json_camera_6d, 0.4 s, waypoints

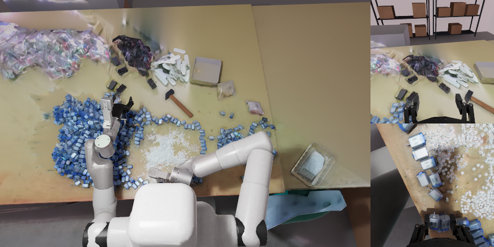R -21 303 1220, -4 37 93, 30 -88 36, 38. L -287 -111 1153, 11 -79 60, 99 9 -7, 70. Camera 1291, 0 -38 -93
{"right": {"position": [-0.021, 0.303, 1.220], "rotation": [-0.952, -0.296, 0.081, 0.305, -0.881, 0.363], "gripper": 0.038}, "left": {"position": [-0.287, -0.111, 1.153], "rotation": [-0.006, -0.605, -0.796, 0.994, 0.086, -0.073], "gripper": 0.070}}

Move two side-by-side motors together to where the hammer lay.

{"right": {"position": [0.070, 0.286, 1.218], "rotation": [-0.980, -0.195, 0.045, 0.198, -0.906, 0.373], "gripper": 0.036}, "left": {"position": [-0.287, -0.111, 1.153], "rotation": [-0.006, -0.605, -0.796, 0.994, 0.086, -0.073], "gripper": 0.070}}
